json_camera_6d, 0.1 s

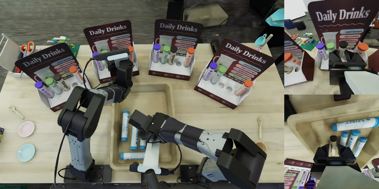R 56 190 815, 3 34 94, -99 -8 6, 38. L -133 -194 889, -31 -73 61, 95 -24 20, 27. Camera 844, -2 -43 -90
{"right": {"position": [0.056, 0.190, 0.815], "rotation": [-0.097, 0.937, -0.335, -0.995, -0.081, 0.060], "gripper": 0.038}, "left": {"position": [-0.133, -0.194, 0.889], "rotation": [-0.001, -0.642, -0.767, 0.950, -0.241, 0.200], "gripper": 0.027}}

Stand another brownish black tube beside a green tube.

{"right": {"position": [0.055, 0.190, 0.815], "rotation": [-0.097, 0.937, -0.335, -0.995, -0.081, 0.060], "gripper": 0.039}, "left": {"position": [-0.133, -0.192, 0.892], "rotation": [0.002, -0.653, -0.757, 0.949, -0.237, 0.206], "gripper": 0.009}}
